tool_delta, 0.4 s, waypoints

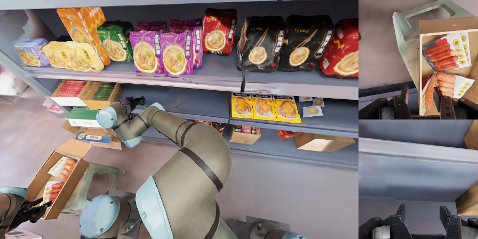R -296 612 536, 5 58 81, -100 0 6, 60. L -701 718 21, 5 86 50, -95 -11 29, 44. Camera 761, -7 85 53, 100 9 0

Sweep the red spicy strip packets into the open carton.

R497500491500500500499 L500501490500499499499
